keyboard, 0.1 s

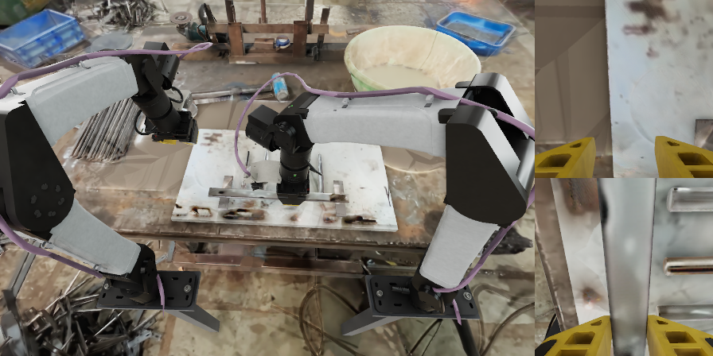R 38 532 325, -2 100 3, 6 -3 100, 22. L -228 475 452, 2 97 25, 100 0 -7, 37. Camera 607, -3 82 57, 100 3 0

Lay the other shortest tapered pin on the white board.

R> f3 x22 L> x1
